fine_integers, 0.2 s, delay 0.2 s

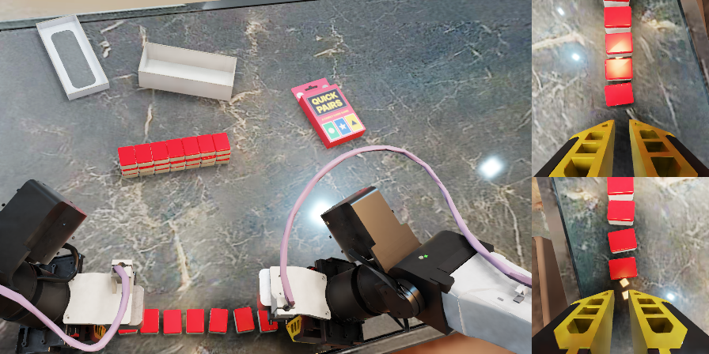R 150 -145 28, 0 45 -89, 100 -4 -2, 14. L 159 97 29, -3 -46 -89, -100 4 1, 14. Camera 3 15 693, 45 -18 -87, -9 -98 16
14965,-14509,2845,-20025,-19166,-4543,1449,15936,9718,2903,19043,-19875,4562,1410

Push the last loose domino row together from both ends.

15175,-14485,1726,-19982,-19153,-4590,1366,16182,9382,1713,18996,-19887,4634,1375
